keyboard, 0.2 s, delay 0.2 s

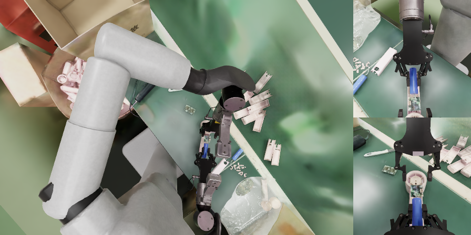R 132 676 -192, 13 53 84, 99 0 -16, 18. L 145 661 -116, -9 79 -61, -99 0 15, 47. Camera 762, 1 100 -7, 100 -1 0

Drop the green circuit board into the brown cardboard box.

R> x18 L> f11 s9 x4
